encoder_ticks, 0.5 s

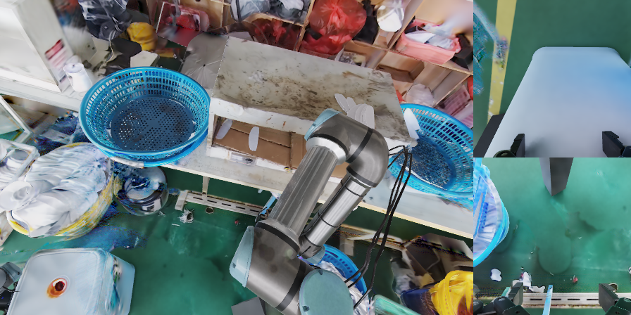R joints 38 -9 132 -213 -90 -22, 293 -470 590, 0 -1 -100, 50 86 -1, 87. L joints 124 19 57 -137 -109 143, 354 604 333, -20 -52 -83, 96 -26 -7, 88. Camera 62 -60 1703, 48 -29 -83, -33 -93 13
2480,1945,3545,-374,1020,1801,87,3458,2261,2701,488,812,3676,88

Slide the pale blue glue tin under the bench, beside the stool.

2480,1945,3545,-374,1020,1801,88,3446,2245,2772,441,790,3640,88
